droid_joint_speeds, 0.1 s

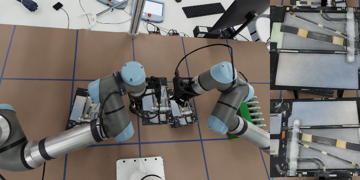R joints 38 -62 119 -94 121 -22, 393 -140 240, 1 25 -97, 100 1 1, 0. L joints -32 -132 -109 -86 -116 16, 389 32 225, 0 -24 -97, -100 -1 1, 88. Camera 149 195 980, 36 -18 -92, -7 -98 17

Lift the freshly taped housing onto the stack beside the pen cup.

[-0.07, 0.09, -0.06, -0.02, -0.08, 0.09, 1.00, -0.04, 0.11, -0.07, -0.03, -0.04, 0.05, 0.00]
